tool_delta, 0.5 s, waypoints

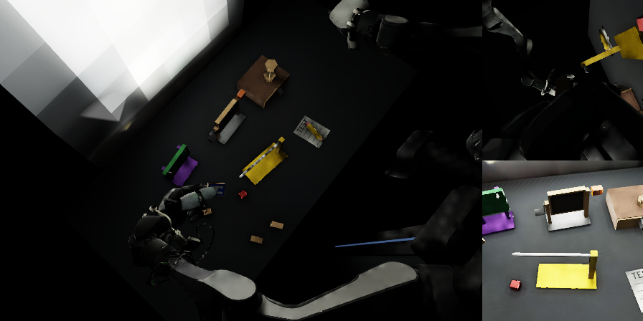R 319 820 631, -19 98 -8, -37 0 93, 29, tips -48 -99 66, -48 -45 70, -30 -74 2, -42 -74 -12, -52 -71 -29. L -84 856 173, 84 -4 54, -21 90 39, 14, tips 12 -89 76, 12 -48 77, 18 -73 14, 36 -72 6, 55 -70 -2. Camera 1011, 0 96 29, 100 0 0

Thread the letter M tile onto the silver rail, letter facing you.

R500500500500500500506t500501500i500499500 L510510501473523518486
